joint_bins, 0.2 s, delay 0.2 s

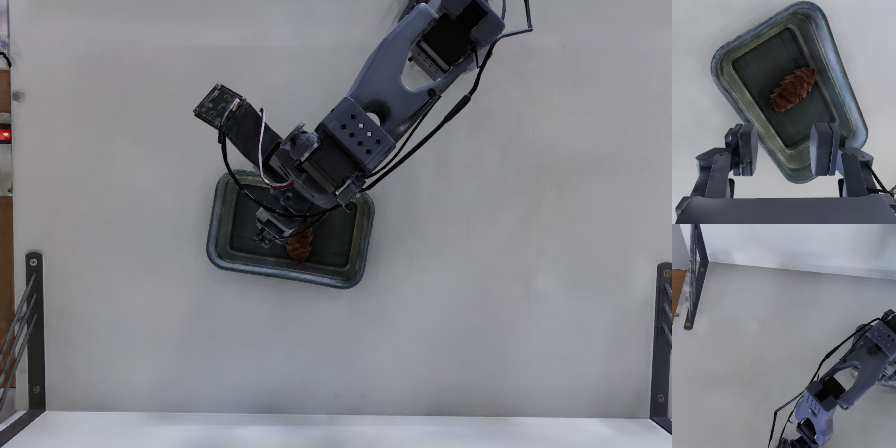R joints 43 6 -19 90 98, 177 -163 96, 17 -19 -97, 78 -58 25, 45. Camera 156 -128 729, 7 1 -100, -2 100 1

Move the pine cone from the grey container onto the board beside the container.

126 135 118 131 99 118
